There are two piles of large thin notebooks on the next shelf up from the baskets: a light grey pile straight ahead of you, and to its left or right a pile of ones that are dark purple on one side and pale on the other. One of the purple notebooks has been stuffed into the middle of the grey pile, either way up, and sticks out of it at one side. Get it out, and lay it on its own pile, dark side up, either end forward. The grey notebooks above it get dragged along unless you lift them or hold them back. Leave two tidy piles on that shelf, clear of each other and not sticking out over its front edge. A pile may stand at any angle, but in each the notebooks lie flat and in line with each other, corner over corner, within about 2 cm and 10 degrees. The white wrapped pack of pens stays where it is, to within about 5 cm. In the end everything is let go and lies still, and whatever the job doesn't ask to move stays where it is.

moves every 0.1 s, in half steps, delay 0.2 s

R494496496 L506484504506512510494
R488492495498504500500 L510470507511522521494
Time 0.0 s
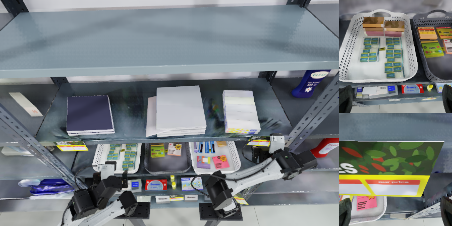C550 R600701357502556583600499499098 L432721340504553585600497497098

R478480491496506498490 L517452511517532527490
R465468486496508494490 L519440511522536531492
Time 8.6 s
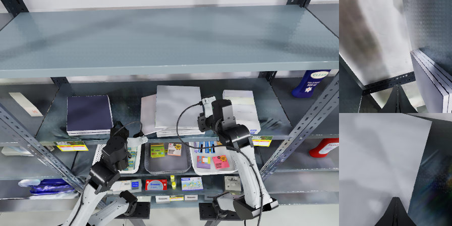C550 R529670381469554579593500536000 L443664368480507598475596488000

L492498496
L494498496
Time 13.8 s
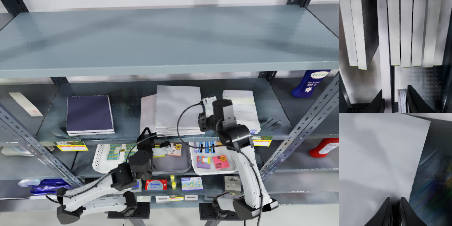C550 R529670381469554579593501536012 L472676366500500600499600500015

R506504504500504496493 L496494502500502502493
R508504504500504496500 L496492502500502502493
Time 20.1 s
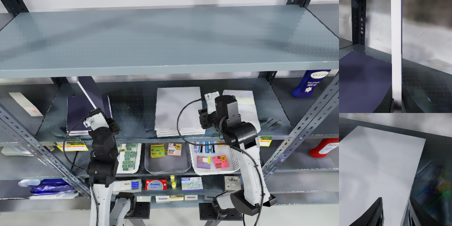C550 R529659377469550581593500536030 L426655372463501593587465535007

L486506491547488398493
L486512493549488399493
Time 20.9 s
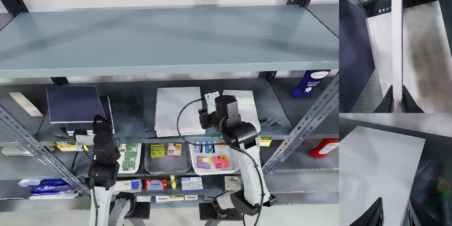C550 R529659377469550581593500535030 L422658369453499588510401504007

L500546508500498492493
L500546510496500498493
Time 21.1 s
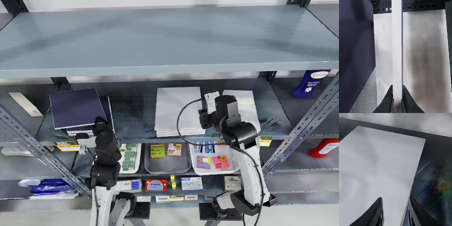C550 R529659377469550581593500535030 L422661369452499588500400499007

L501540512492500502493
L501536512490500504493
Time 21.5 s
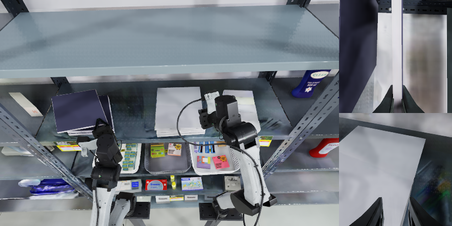C550 R529659377469550581593500536030 L422662369452498588496400496007

L501530512488500509493
L501530512488500509493
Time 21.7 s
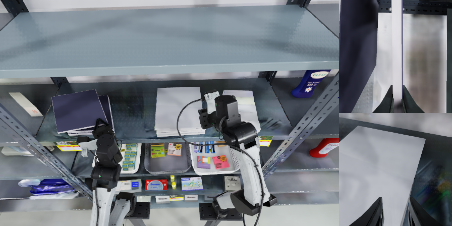C550 R529659377469550581593500536030 L422662369452498588495400496007

L500524510488500509493
L500514506492500508493
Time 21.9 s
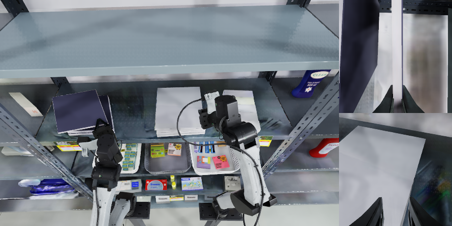C550 R529659377469550581593500536030 L422665370452500588496400497007

L500506502494500506493
L500506502
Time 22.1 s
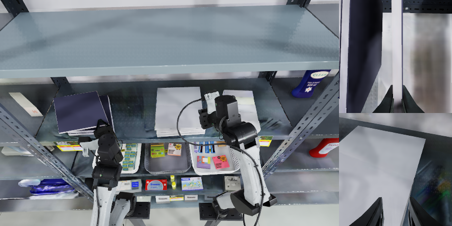C550 R529659377469550581593500536030 L422666370452501588497400499007

hold
hold
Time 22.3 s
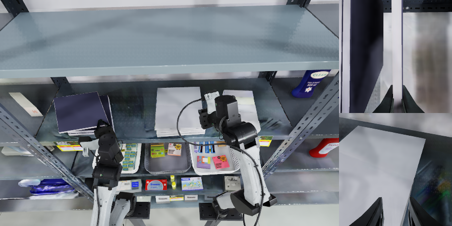C550 R529659377469550581593500536030 L422666370452501588499400501007

hold
L508506508500512500493
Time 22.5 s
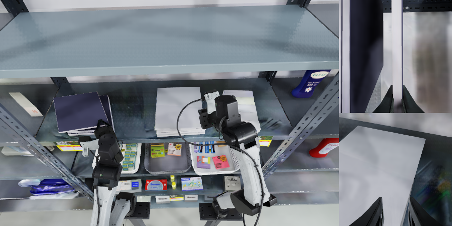C550 R529659377469550581593500536030 L422666370452501588499400501007

L517514515498522500493
L515520519496528498493
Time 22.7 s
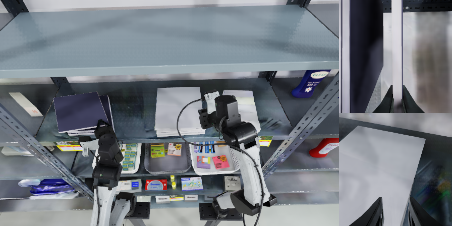C550 R529659377469550581593500536030 L422666370452501588499400501007

L515520521494530498493
L515520515492524498493
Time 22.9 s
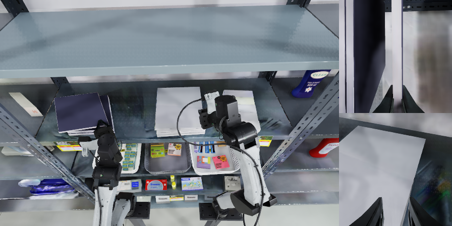C550 R529659377469550581593500536030 L422668371455502589499400502007

L517520511490520498493
L514512509492514498493
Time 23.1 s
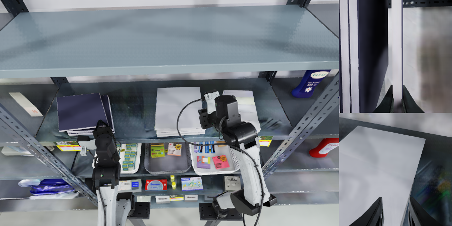C550 R529659377469550581593500536030 L421670372459505591499400505007

L508504506496508498493
L506496504500504500514
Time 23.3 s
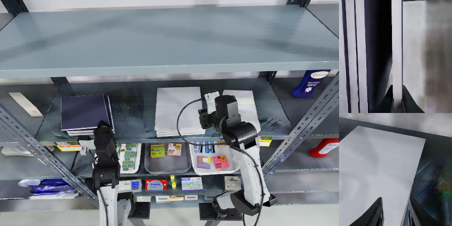C550 R529659377469550581593500536030 L422672373462508592499400508007

L506496504
L504496504500504498496
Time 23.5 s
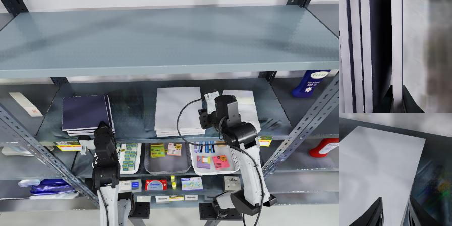C550 R529659377469550581593500536030 L422672373462508592499400509009

L502500502500504498489
L504498504
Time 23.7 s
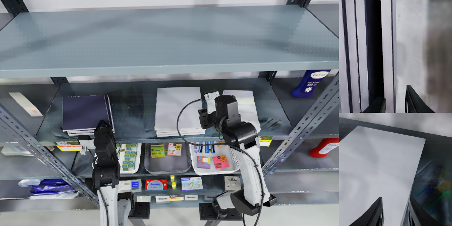C550 R529659377469550581593500536030 L422672373463508592500400508011

L504496502
L502496502
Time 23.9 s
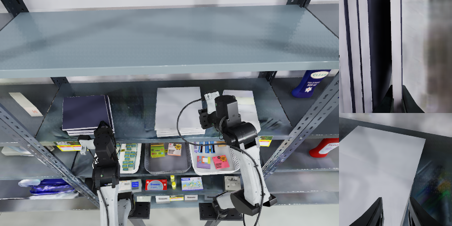C550 R529659377469550581593500536030 L423672373464508593500400509008

hold
L500492500490500496512
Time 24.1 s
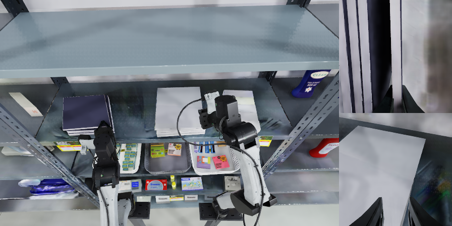C550 R529659377469550581593500536030 L423672373465508593500400509008

L500488502480500495512
L498484502474500495513
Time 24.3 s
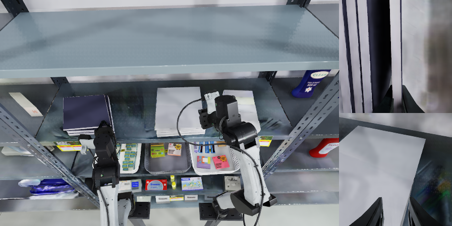C550 R529659377469550581593500536030 L423672373465511593499401512014

L498490504472502495507
L498488502472502495507
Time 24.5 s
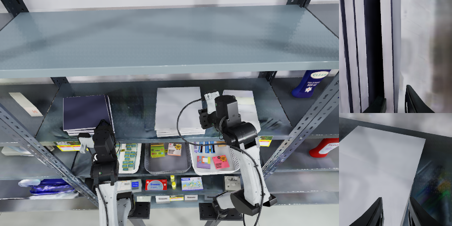C550 R529659377469550581593500536030 L423672374466520592498402521023

L500490500470502497500
L500488494472500497505
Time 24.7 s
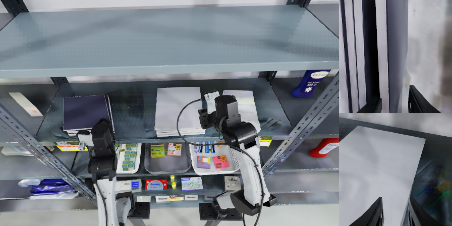C550 R529659377469550581593500536030 L423672374467531589496405531028

L499488488474498499500
L505488474484498501500
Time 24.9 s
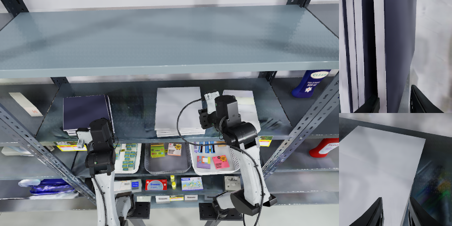C550 R529659377469550581593500536030 L424672374468540586495409541031

L510488461
L512482453504494504500
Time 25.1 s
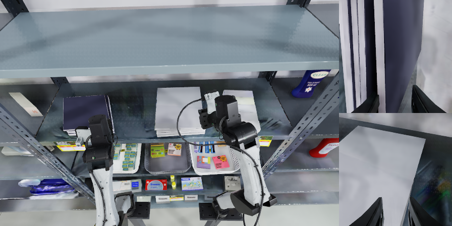C550 R529659377469550581593500536030 L424672372469547582494412548033

L506478452508490506500
L496474452510486506500
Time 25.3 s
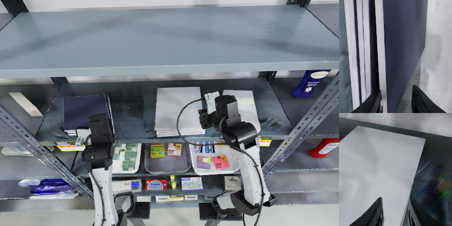C550 R529659377469550581593500536030 L426672370471549582496413550033

L486482465506484504500
L494476468508490504512
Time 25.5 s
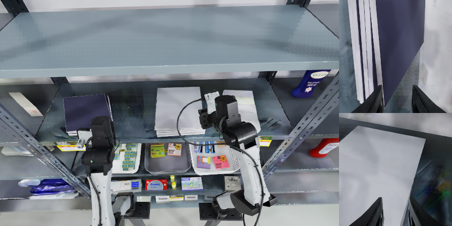C550 R529659377469550581593500536030 L428669366470544585497411546033

L507472474510496506512
L505476478508496504506
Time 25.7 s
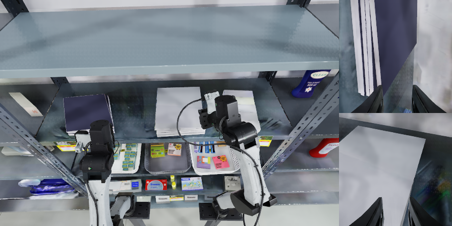C550 R529659377469550581593500536030 L428666364469542585497410543039

L489488481506490502500
L481500487502486502500
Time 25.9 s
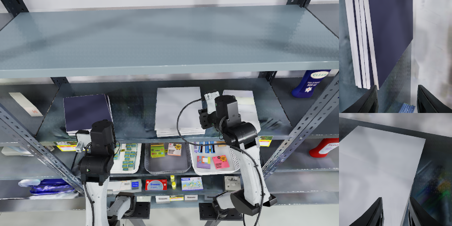C550 R529659377469550581593500536030 L431663363472539588500409540044

L486504491500490502500
L488506491500490502500
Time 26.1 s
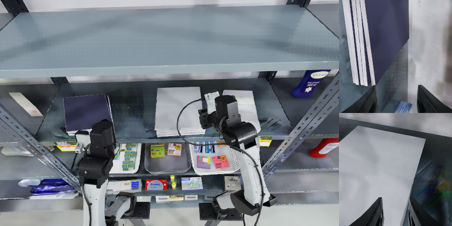C550 R529659377469550581593500536030 L430663362471538588499408540044

L490506493498492500500
L492506494498492500500
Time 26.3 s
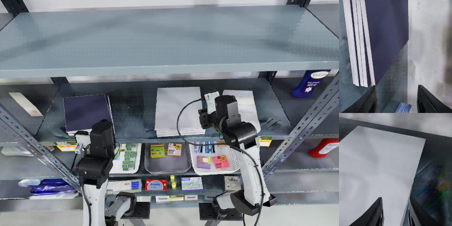C550 R529659377469550581593500536030 L430662362470538588499408539044

L494508498
L496504500
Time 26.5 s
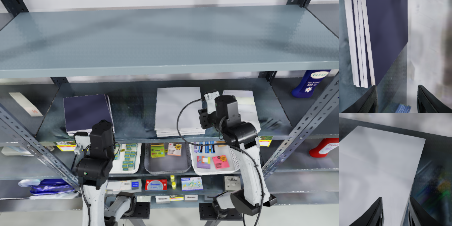C550 R529659377469550581593500536030 L429663361468538587498408539044

L498506500
L500506502
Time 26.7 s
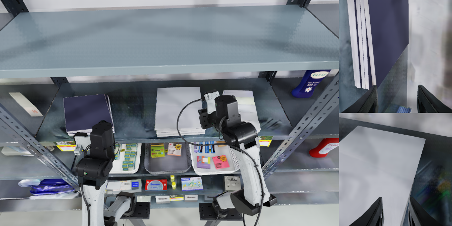C550 R529659377469550581593500536030 L429662361467537587498408539044

L502506502
L502506502
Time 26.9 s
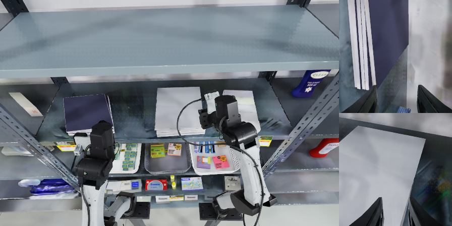C550 R529659377469550581593500536030 L428663361466537586498408539044

L502504502
L502504502
L502504502
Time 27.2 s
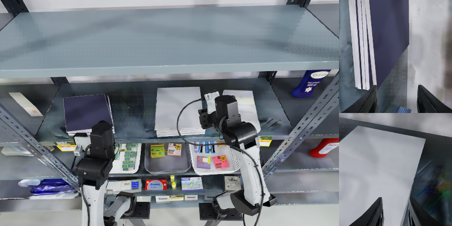C550 R529659377469550581593500536030 L428663361466538586497408539044

L502502502
L500502502
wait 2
L498510504491518522493
L494516504484534545493
L476520499477542567485
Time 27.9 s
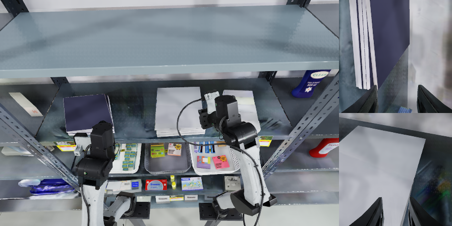C550 R529659377469550581593500536030 L427664361465538585499409541042

L468518494474548583489
L460520494469552594482
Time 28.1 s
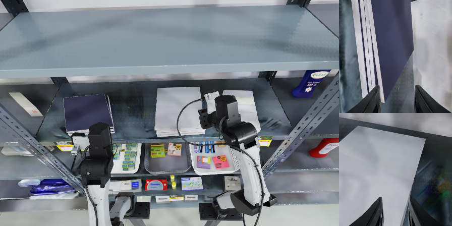C550 R529659377469550581593500536030 L422666360460539583510412546032

L460520498463554600487
L458520502459556600486
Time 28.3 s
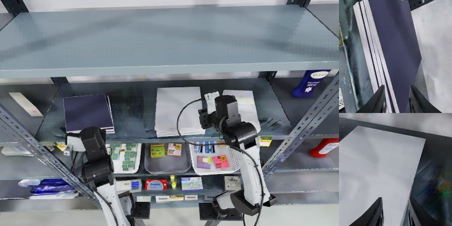C550 R529659377469550581593500536030 L414669358454538580527420554021

L454520500455552600491
L447520513460542584491
